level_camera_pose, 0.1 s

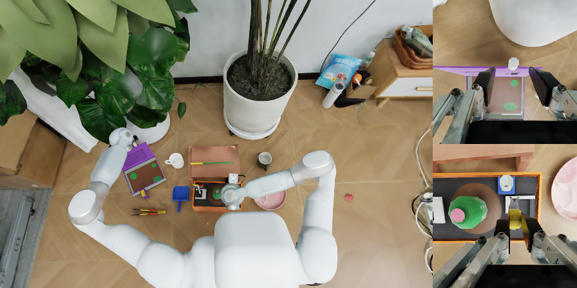R 59 1273 295, 2 96 26, 100 0 -6, 16. L -497 1204 562, -20 91 37, 88 0 48, 45. Camera 1506, -2 91 41, 100 2 0
R515818324502596526600500494016 L376801391480591537588500548045

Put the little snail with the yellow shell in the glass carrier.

R513813329501596526600500498011 L382802388480590538589500546040
